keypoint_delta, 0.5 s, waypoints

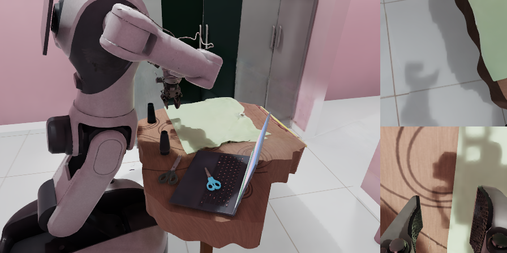R -90 629 1238, -7 98 17, 94 1 34, 39. L -167 528 1582, 81 58 4, 4 1 -100, 121. Camera 754, 0 51 86, 100 0 0

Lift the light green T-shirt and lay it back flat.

R519603490508501508503500496 L499501500500500499500501499
